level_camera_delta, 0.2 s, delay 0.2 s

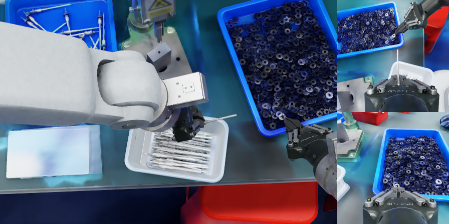R 237 974 294, -23 71 67, 94 0 33, 2. L 63 890 264, 42 90 13, 14 8 -99, 6. Camera 1015, 0 95 30, 100 0 0

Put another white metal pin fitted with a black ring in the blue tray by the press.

R549472518494475496520 L500500500500500500494
